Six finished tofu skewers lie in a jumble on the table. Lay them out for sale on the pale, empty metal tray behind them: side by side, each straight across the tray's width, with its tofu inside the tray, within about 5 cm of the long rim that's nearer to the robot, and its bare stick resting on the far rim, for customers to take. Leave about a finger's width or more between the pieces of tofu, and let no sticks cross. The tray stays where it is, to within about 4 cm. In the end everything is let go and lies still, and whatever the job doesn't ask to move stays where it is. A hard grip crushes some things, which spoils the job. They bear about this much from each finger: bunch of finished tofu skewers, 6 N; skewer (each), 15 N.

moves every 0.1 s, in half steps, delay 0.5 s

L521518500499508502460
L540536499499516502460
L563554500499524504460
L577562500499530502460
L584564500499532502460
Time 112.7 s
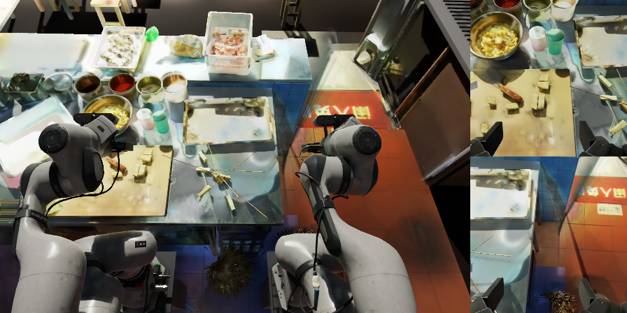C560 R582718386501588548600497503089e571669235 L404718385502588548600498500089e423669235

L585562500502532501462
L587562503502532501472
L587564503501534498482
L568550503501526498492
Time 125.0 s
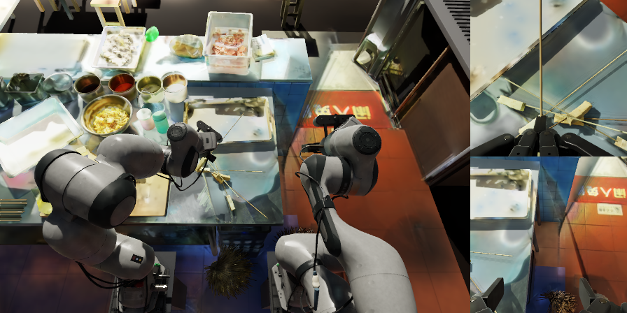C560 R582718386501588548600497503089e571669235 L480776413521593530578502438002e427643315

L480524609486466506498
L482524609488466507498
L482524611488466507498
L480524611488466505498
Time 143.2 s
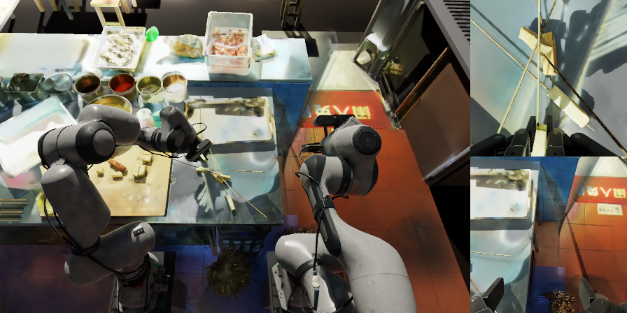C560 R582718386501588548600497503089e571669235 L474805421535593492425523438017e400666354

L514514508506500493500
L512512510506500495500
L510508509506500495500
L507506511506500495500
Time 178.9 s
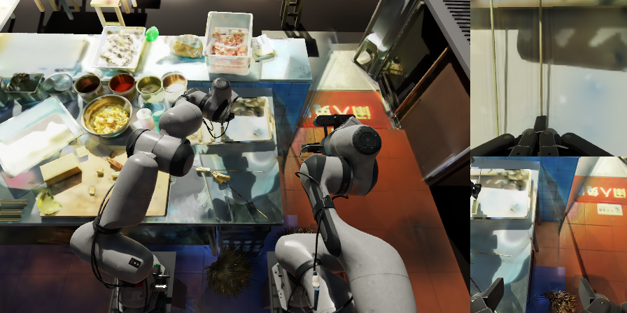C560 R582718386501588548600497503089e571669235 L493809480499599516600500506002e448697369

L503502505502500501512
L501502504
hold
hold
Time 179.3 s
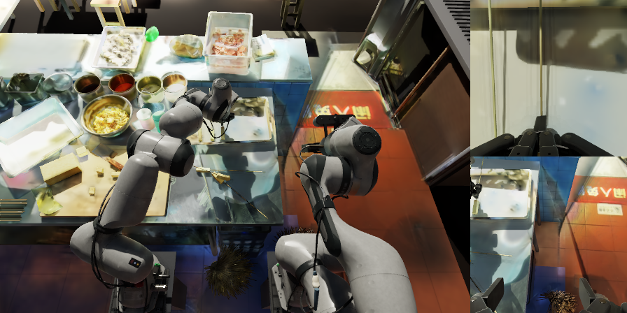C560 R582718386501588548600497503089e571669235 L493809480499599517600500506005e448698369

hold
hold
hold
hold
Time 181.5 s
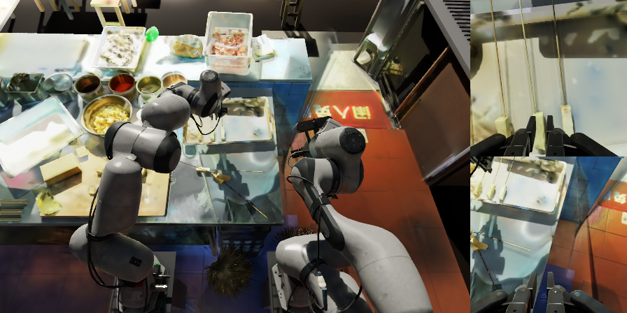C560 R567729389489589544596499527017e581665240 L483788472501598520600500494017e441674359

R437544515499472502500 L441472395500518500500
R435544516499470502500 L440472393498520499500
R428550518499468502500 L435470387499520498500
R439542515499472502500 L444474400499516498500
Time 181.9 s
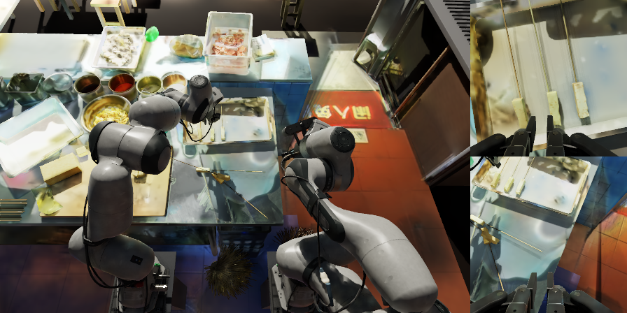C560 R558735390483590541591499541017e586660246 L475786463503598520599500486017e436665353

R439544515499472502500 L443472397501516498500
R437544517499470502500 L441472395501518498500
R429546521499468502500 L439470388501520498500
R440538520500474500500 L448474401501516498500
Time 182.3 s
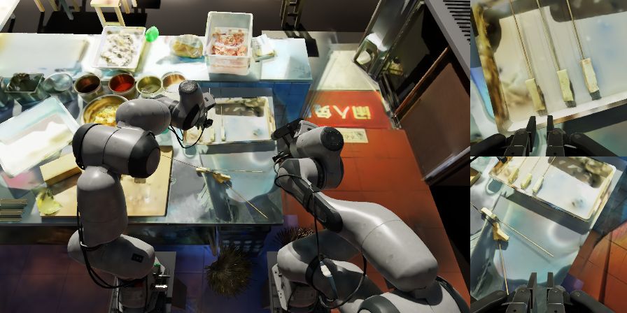C560 R549741392477590538585499553017e590656254 L467783453504598520597501478017e431658346

R439540522498472499500 L442472401501516498500
R439542524498472499500 L438472400501518498500
R432546526500468500500 L431472396501520498500
R443538525500474500500 L442476408502516501500
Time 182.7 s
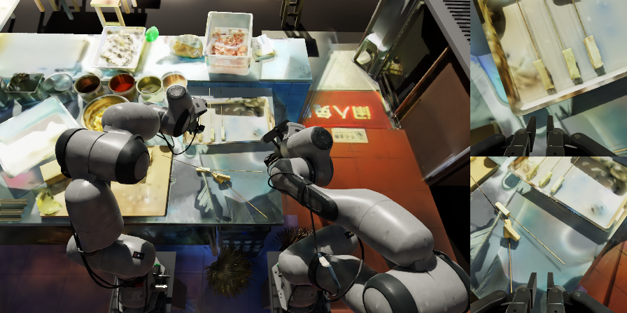C560 R540748393472590533577500564017e593651265 L459781444506598520595501470017e426652338

R443542525501474498500 L437474408502518501500
R440544526501472498500 L435472410502520501500
R432548526501468498500 L426472405502522499500
R443540523501474498500 L435476416500518500500
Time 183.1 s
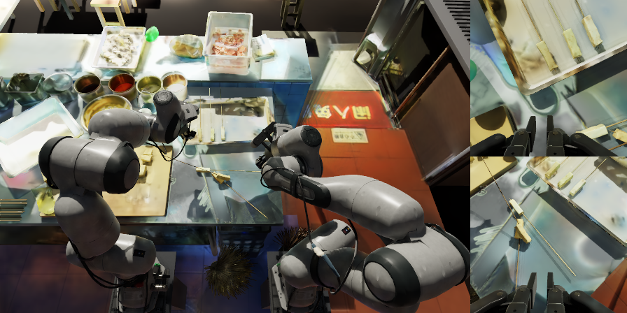C560 R530755394467590528566501576017e593646278 L450777434509598519592499460017e423646328

R445546525501474496500 L432476413500518500500
R442552527503474497500 L431476409498520499500
R438558527503472497500 L425474403498522499500
R448550526503476497500 L437478410496518499500
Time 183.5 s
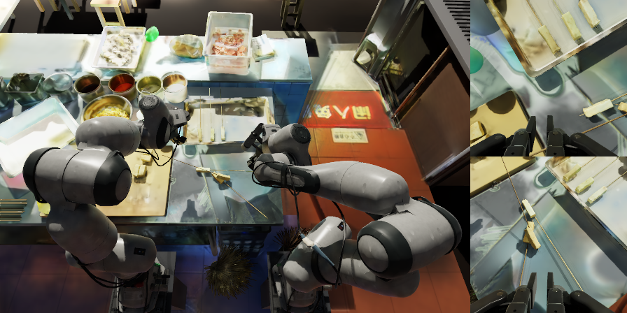C560 R523760396465591523556501583017e591644290 L443775427510598519588500453017e421643320

R452556528504478495500 L437476408497518497500
R454562530506478495500 L439476405497520497500
R452570529506478495500 L433476401497524497500
R464558531506482493500 L447480411497520497500
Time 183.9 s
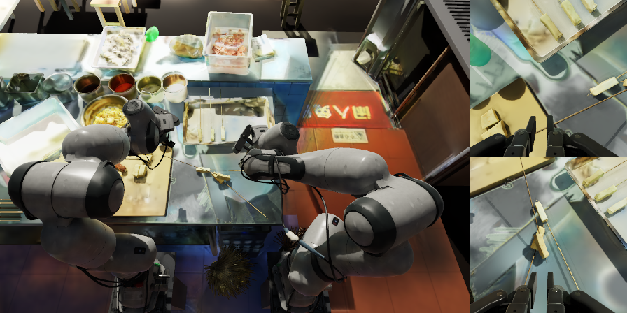C560 R513768397461591516543502590017e584642303 L431771420512597520583502444017e418641310

R468558530507484492500 L451480412497518497500
R471554529507486492500 L456482416497518497500
R474554526504486493500 L459486419495518496500
R477550522504488493500 L463488422495516496500
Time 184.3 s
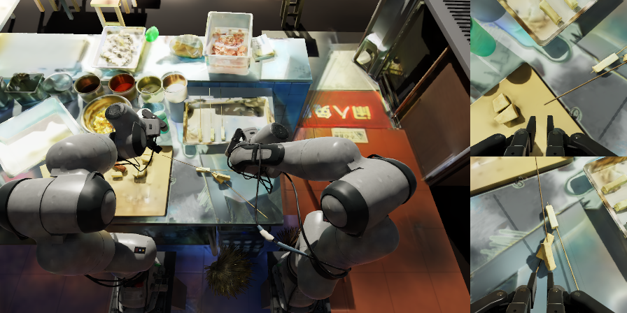C560 R505777398458590511534504594017e571642312 L421768413513597519577502436017e416640301

R480540519504490495500 L470492431496514499500
R483534516503492497500 L478494435496512499500
R485526514502492501500 L483498439496510501500
R488520513502494501500 L484500441494510500500
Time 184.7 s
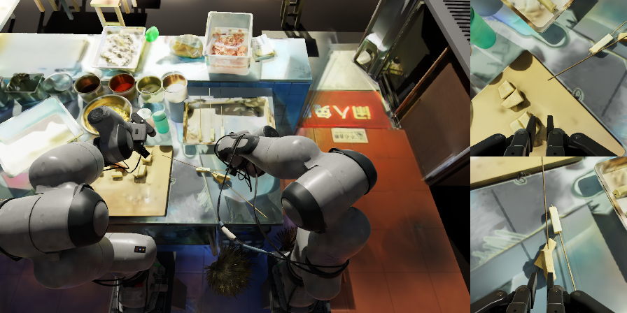C560 R501784399460591510529502596017e554644315 L414765407515597519572502431017e414640294

R488516513501494502500 L485500444494510500500
R486514511 L485500445494508500500
R485514508 L484500447496508501500
R487514509501496502500 L486502448496508501500
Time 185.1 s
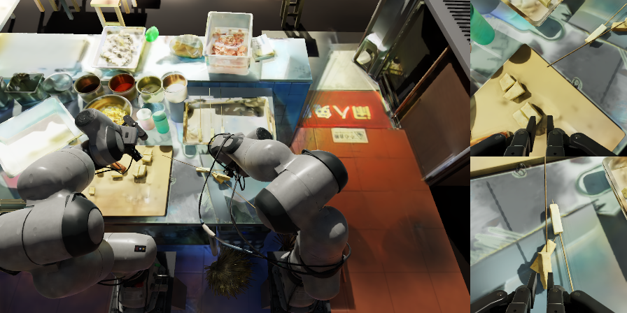C560 R498791401462592509524500597017e540648315 L408763402518597519568502427017e413641288

R489510507 L494504450496506499500
R492504506 L497506453494506498500
R492500506 L502506457494504500500
R493498504e492504498 L504506459494504500500
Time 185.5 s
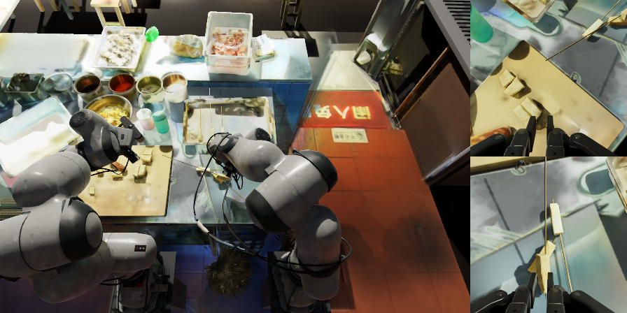C560 R497793402462592509523500597017e536649316 L406762401518597518566502425017e413641286

R493498504 L504506459494504500500
L504506459494504500500
L502504465
L501502475
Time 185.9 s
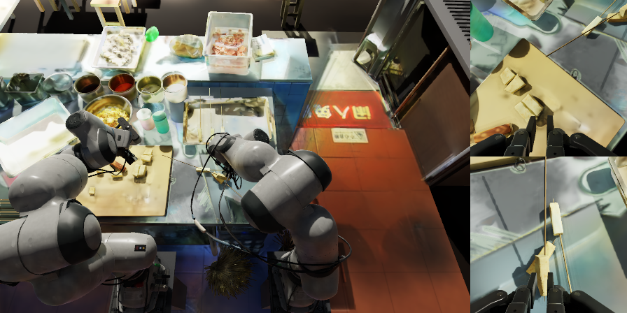C560 R497794402462592509522500597017e534651317 L404761399518597518565502424017e413641284

L500500485
L501500496
hold
L499500504
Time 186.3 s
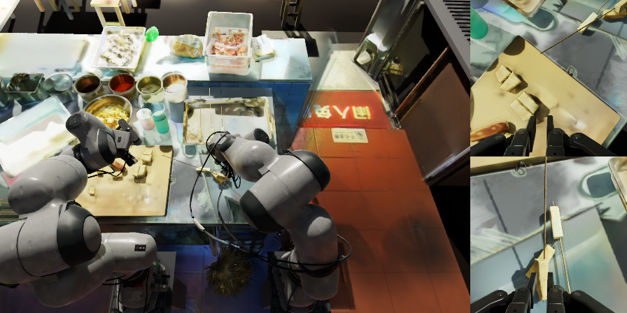C560 R496794403461592509521500598017e533651317 L405762396519597516564500423017e413641283

L499502504
L499502504
L499502504
L499502504
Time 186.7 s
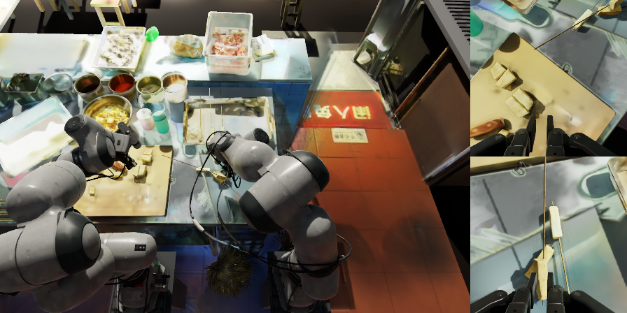C560 R496794403461592509521500598017e533651317 L405762394519597516564500423017e413642280

L499502504
L499502504
L499502504
L499502504
L499502504
L498500506
L498500506
L498498506
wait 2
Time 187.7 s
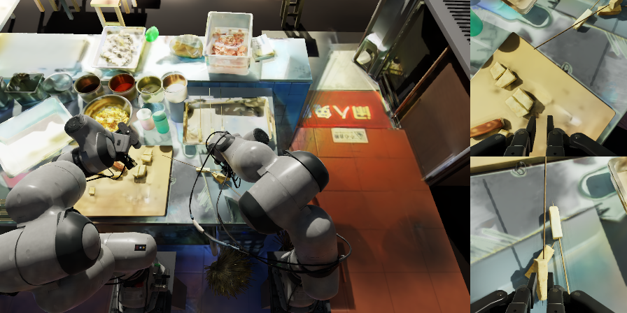C560 R496794403461592509521500598017e533651317 L405762393519597515564500423017e413642280

hold
hold
hold
R485502502
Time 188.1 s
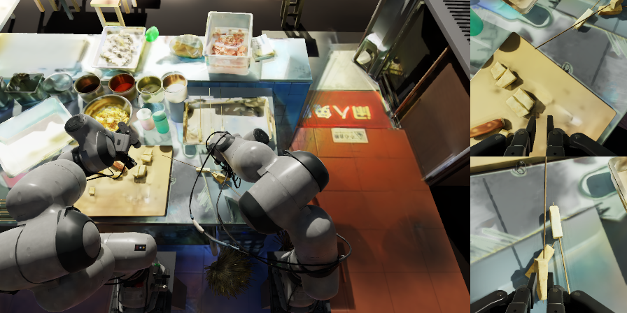C560 R496794403461592509521500598017e532651316 L405762394518597515564500423017e413642281

R469506505
R449512510
R434516518499500498500
R449518518
R456528520
R465536519
R470536518
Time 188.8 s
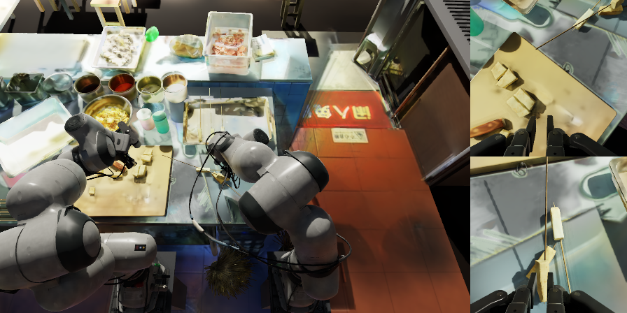C560 R494794402460591509521500598017e532652316 L404762394518597515564500423017e413642281

R478536517
R485536516
R491532516
R492530514
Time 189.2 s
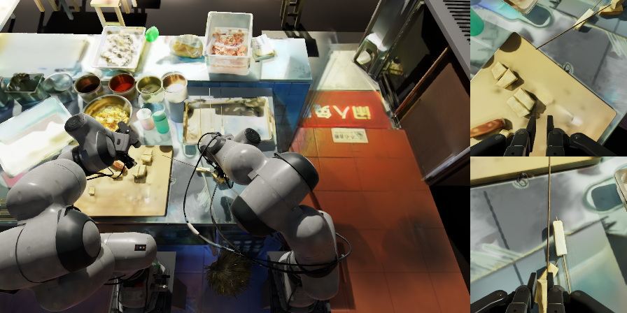C560 R487796403460591508521501598017e527654316 L404762394518597515564500423017e413642281

R494528513
R495528511
R495526511
R495520511
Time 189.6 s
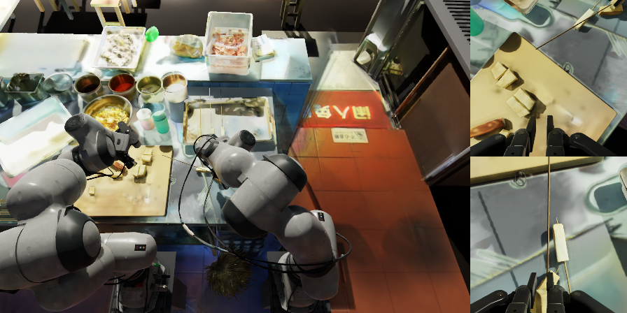C560 R484800404462592508522501598017e522658317 L404762394518597515564500423017e413642281

R495516511
R495512509
R495508509
R496508507
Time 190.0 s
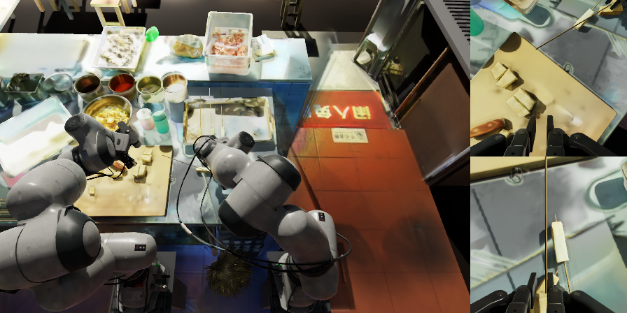C560 R484803404462592508523501597017e520660318 L404762394518597515564500423017e413642281

R496508507
R496506507
R498506506
R499504504
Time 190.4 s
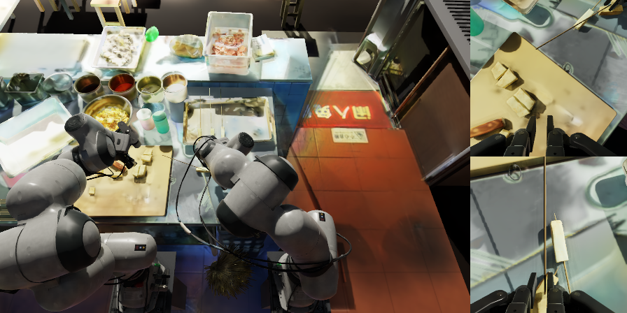C560 R484804404462592508523501597017e519661318 L404762394518597515564500423017e413642281

hold
R498500499501500498490
R499498498500500500490
R501498498500500500493e508494502
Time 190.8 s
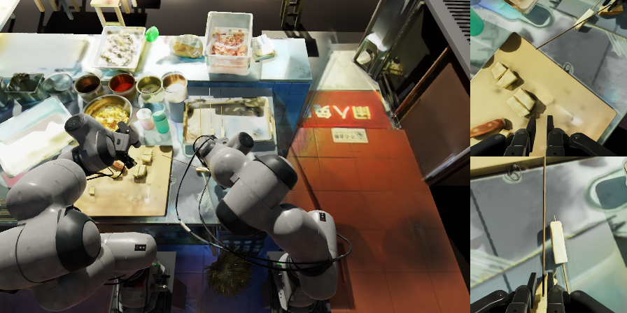C560 R483805405462592508522501598017e518662319 L404762394518597515564500423017e413642281

hold
hold
R502496501
R502494501
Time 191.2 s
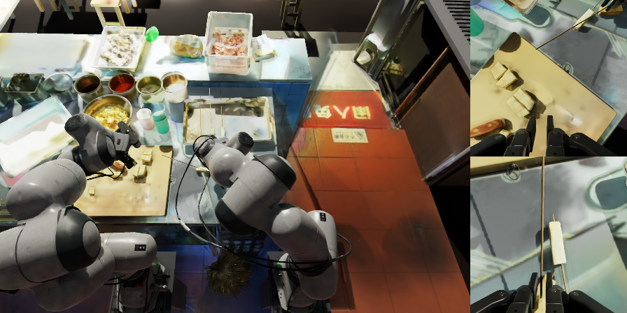C560 R483805406462592508521500598010e518662319 L405762394518597515564500423017e413642281

R500494500
R500494500
R501494498
R501496498
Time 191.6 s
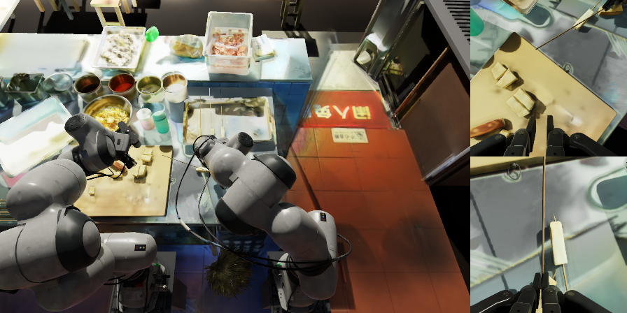C560 R483806405462592508521501598006e518662320 L405762394518597515564500423017e413642281

R503498497
R503500497
R504500495
R504502495
R504502495
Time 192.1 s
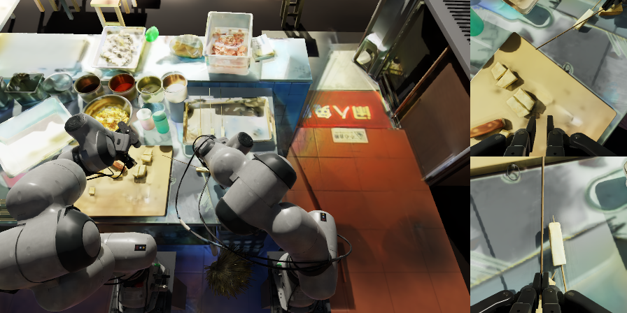C560 R483805406462592508521500598006e518662320 L405762394518597515564500423017e413642281

R503502497
hold
hold
R500498500500502500495
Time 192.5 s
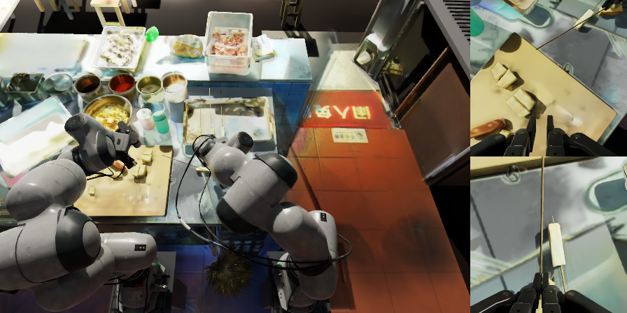C560 R483805406461592508521500598006e519662320 L405762394518597515564500423017e413642281

R500498500500502500495
hold
hold
hold
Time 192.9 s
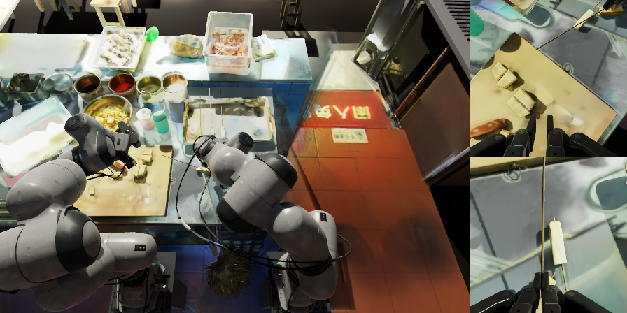C560 R483805405462592508521500598006e519662320 L405762394518597515564500423017e413642281

hold
hold
hold
hold
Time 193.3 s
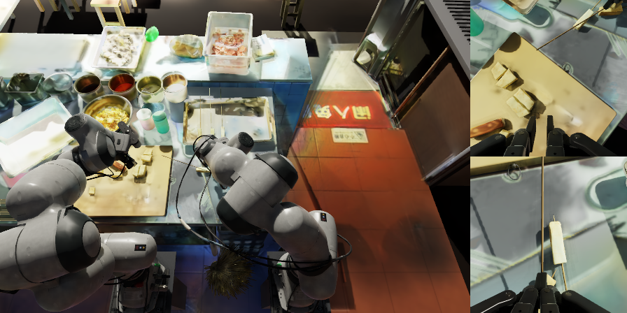C560 R483805405462592508521500598002e519661320 L405762394519597515564500423017e413642281

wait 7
R500476500
R500452500
R500412500
R501380498
R514366515499510502498
R527364529498520501498
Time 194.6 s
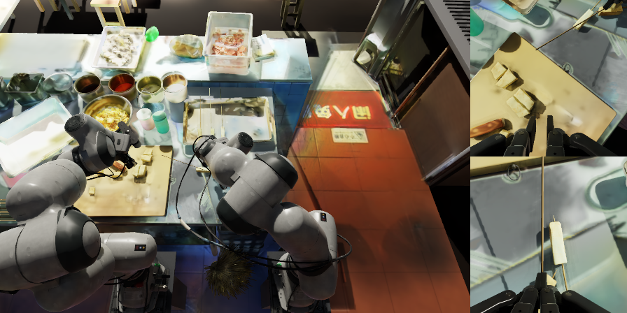C560 R483805405462592508522500598002e519661319 L405762394519597515564500423017e413642281

R543398546496530501498
R552432557496536499498e557474506
R549464554496534499498e526490512
R551482561497536495498
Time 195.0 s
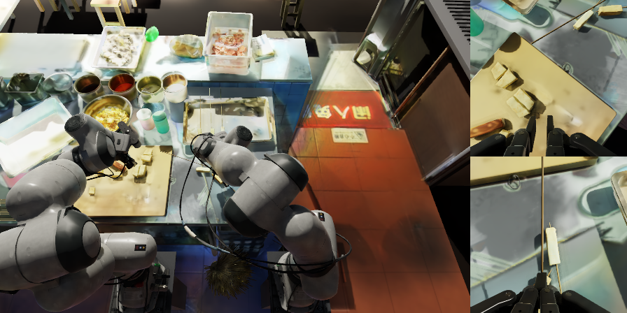C560 R483794407464593509522499598002e525656317 L405762394519597515564500423017e413642281

R550486571498536493498
R544486571498532493498
R546486585498534491498
R549490590497536491498
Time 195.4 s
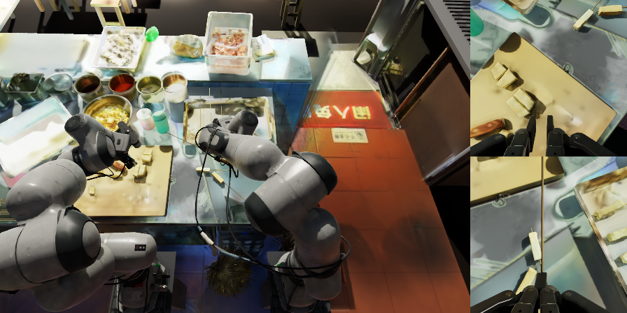C560 R489778415466593513536500593002e536649315 L405762394519597515564500423017e413642281

R544494582495532490498
R548496585493534489498e449536531
R549496588493536489498e447540537
R543498581493532489498
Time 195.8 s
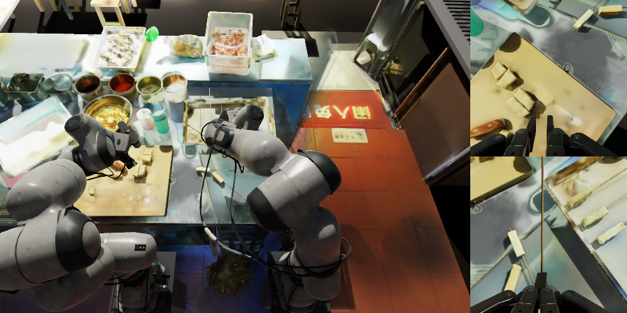C560 R496776422469593518552501585002e537649316 L405762394519597515564500423017e413642281

R544500584492532491498
R545502586493534489498
R541506579493530489498
R544508582493532489498
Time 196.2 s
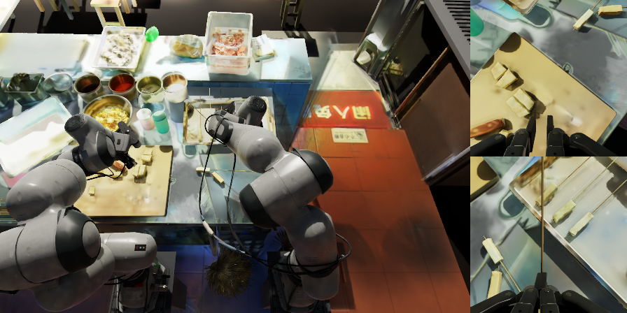C560 R503773433475594522567501574002e533652319 L405762394519597515564500423017e413642281

R548508585490534491498
R542508577490532491498e463556556
R544510582490532491498
R546512585490534491498
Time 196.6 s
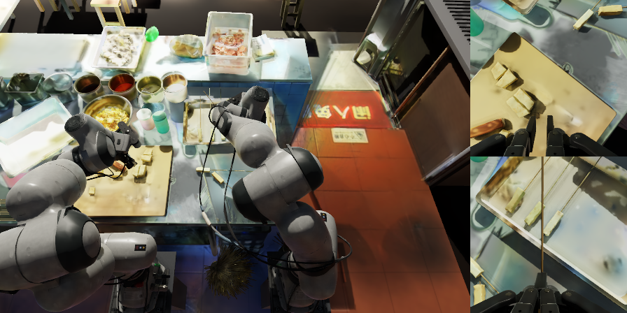C560 R511772443480595524580502561002e529655323 L405762394519597515564500423017e413642281

R538514576490530493498
R539518578490532493498
R540522583488534492498
R534524575488530492498
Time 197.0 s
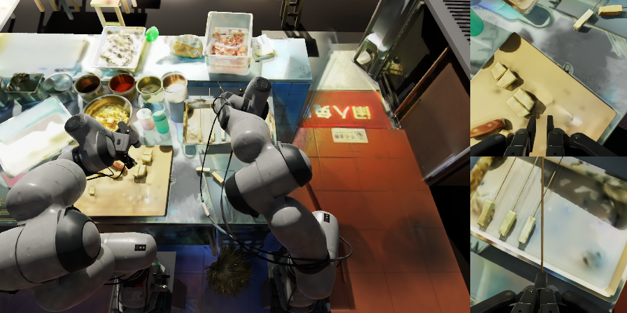C560 R518771454486596524589502545002e525661329 L405762394519597515564500423017e413642281

R534542575488528492498e497576580
R535560573487526494498e502582584
R534572568489526495498
R527592556489518495498
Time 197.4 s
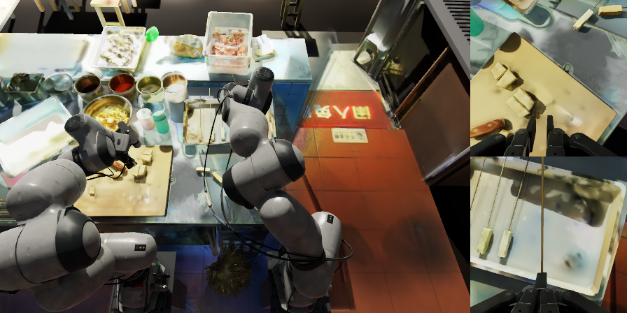C560 R525770464491597524596502528002e523666336 L405762394519597515564500423017e413642281

R515608542491510495498
R502620530490504497498
R494600521492500500498
R494594521
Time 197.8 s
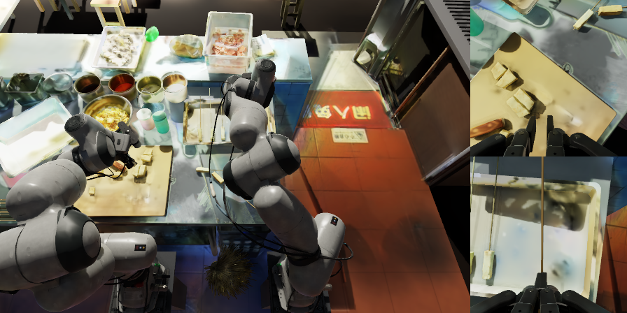C560 R532772474496597522599502512002e523674345 L405762394519597515564500423017e413642281

R494584521
R494580519
R495576517e509544532
R494568513e509540528
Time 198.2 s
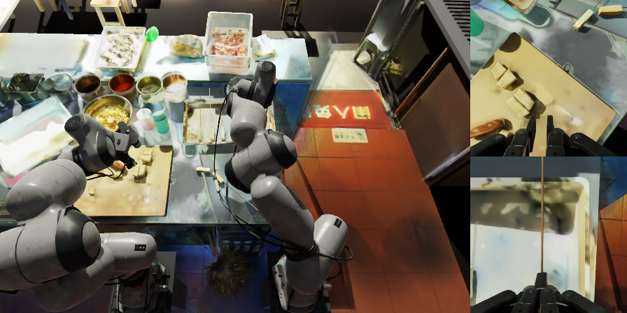C560 R537783479499598520600500505002e524682353 L405762394519597515564500423017e413642281

R495562511
R495556509
R496552507
R494552507
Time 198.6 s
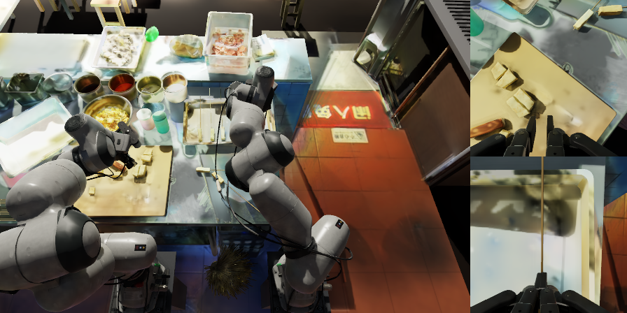C560 R537791481500598519600500504002e524688356 L405762394519597515564500423017e413642281

R494554505
R496554505
R496552505
R494546505
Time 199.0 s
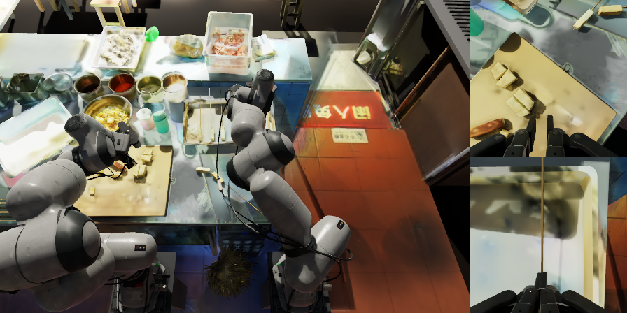C560 R537796483499598519600500504002e525690359 L405762394519597515564500423017e413642281

R493540504
R493536502
R491534502
R496532501
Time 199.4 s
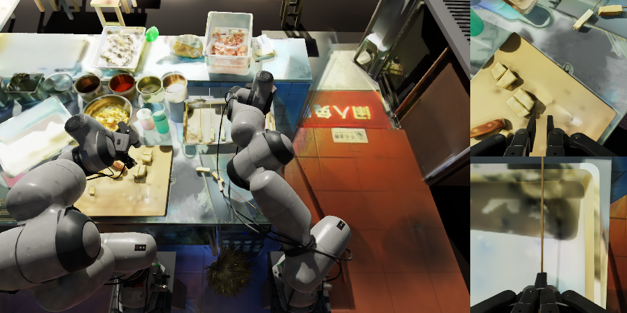C560 R537799483500598519600499505002e525692359 L405762394519597515564500423017e413642281

R498524499
R500512500
hold
R496494499
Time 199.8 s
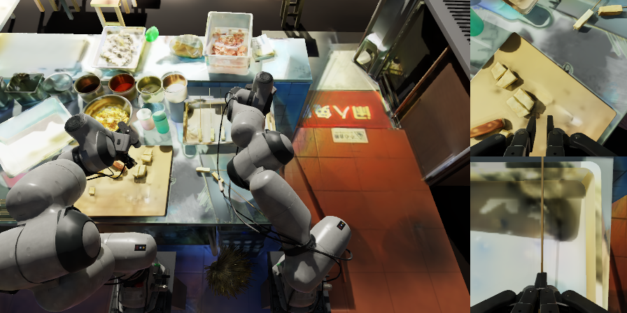C560 R537801483499598519600500505002e525693360 L405762394519597515564500423017e413642281

R497492497
R498494493
R500496492
R500496492
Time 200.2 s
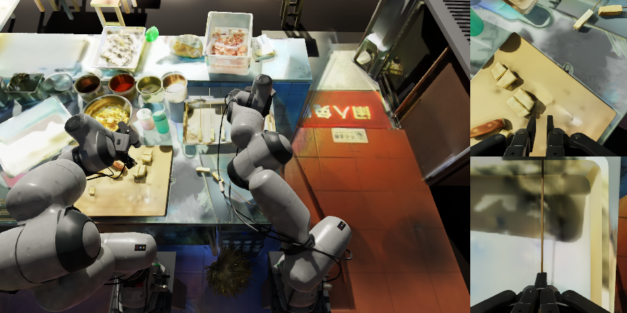C560 R537805484499598518600500505002e526696361 L405762394519597515564500423017e413642281

R502496494
R502496494
R501496496
R501496496
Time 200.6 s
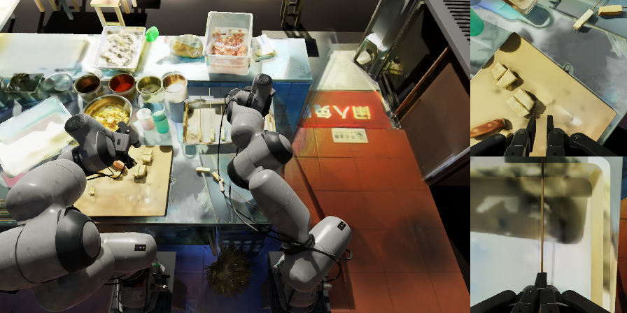C560 R537805484499598518600500506002e526696362 L405762394519597515564500423017e413642281

R501496496
R501498496
R501500496
R501502496
R501502496
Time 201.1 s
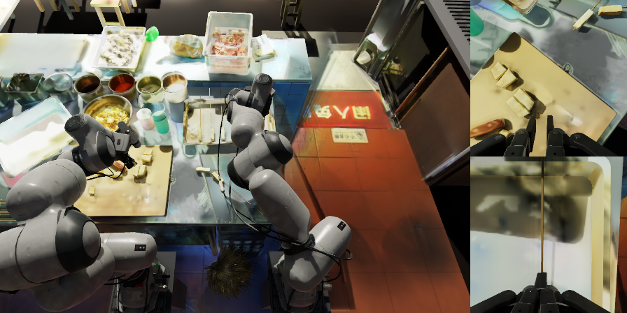C560 R537804484499598518600500506002e526696362 L405762394519597515564500423017e413642281

hold
hold
hold
hold
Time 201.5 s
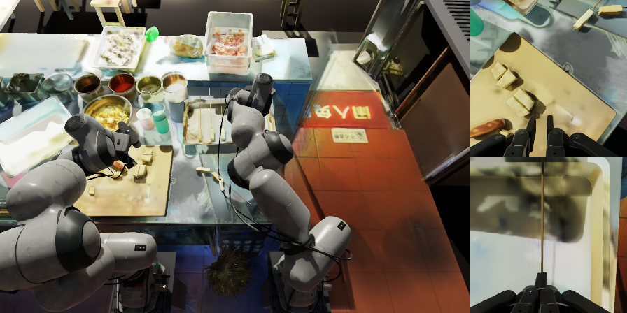C560 R537804484499598518600500506002e526696361 L405762394519597515564500423017e413642281

R498508501
R498518501
R499526504
R498532506
R499532510
R502532513
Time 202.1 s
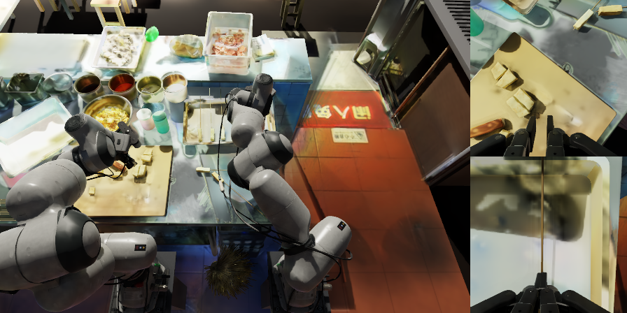C560 R537804483499598517600500506002e526696361 L405762394519597515564500423017e413642281

R506526516
R507522519
R506516521505500497498
R506514521507500498498
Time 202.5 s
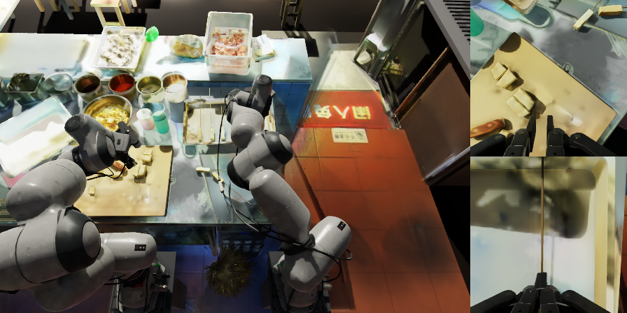C560 R536806482498599516600501506002e526696361 L405762394519597515564500423017e413642281

R506514523507500498515
R506514521505500497515
R506514516505500497512
R502510513
